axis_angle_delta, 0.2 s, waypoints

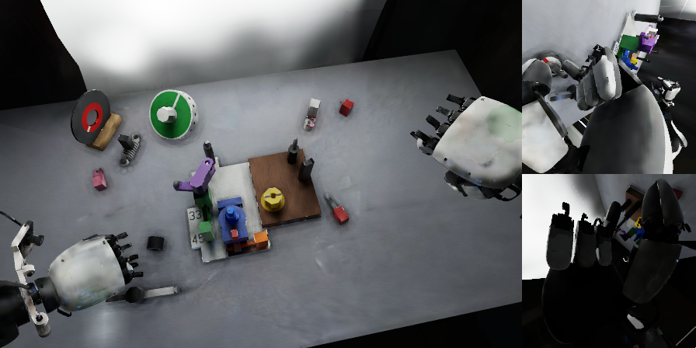R 412 -287 190, 11 29 -95, -79 -55 -26, 35, tips 43 104 69, 46 44 74, 27 74 4, 40 74 -9, 51 73 -27. L 370 275 20, -17 -6 -98, 30 -95 1, 16, tips 36 -94 68, 35 -50 69, 12 -75 5, 24 -77 -10, 38 -77 -26. Camera 224 18 640, 42 -7 -90, -16 -99 0

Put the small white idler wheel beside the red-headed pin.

right position: 0.0 0.0 0.0; gripper: 4.0; thumb: 0.0 -0.1 0.0; index: 0.0 0.0 0.0
left position: 0.0 0.0 0.0; rotation: -0.41 -0.69 0.59 0.1; gripper: 0.0; thumb: 0.0 0.5 -0.2; index: 0.0 -0.4 -0.2
